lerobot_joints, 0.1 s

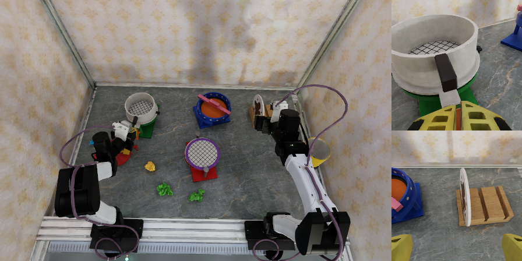R joints 1 72 55 -15 0 0, 398 -294 232, 85 2 -52, 2 -100 0, 72. L joints 13 90 26 42 32 16, 399 275 113, 86 -40 -31, -43 -90 -3, 0. Camera -108 11 995, 50 -1 -87, 1 -100 2
{"right_j1.pos": 1.4, "right_j2.pos": 72.0, "right_j3.pos": 55.3, "right_j4.pos": -14.5, "right_j5.pos": 0.5, "right_j6.pos": 0.2, "right_grip.pos": 78, "left_j1.pos": 13.4, "left_j2.pos": 89.7, "left_j3.pos": 26.4, "left_j4.pos": 42.2, "left_j5.pos": 32.4, "left_j6.pos": 16.3, "left_grip.pos": 0}

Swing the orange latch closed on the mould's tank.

{"right_j1.pos": 1.4, "right_j2.pos": 72.0, "right_j3.pos": 55.3, "right_j4.pos": -14.5, "right_j5.pos": 0.5, "right_j6.pos": 0.2, "right_grip.pos": 79, "left_j1.pos": 12.4, "left_j2.pos": 92.7, "left_j3.pos": 29.3, "left_j4.pos": 36.0, "left_j5.pos": 28.5, "left_j6.pos": 14.9, "left_grip.pos": 0}
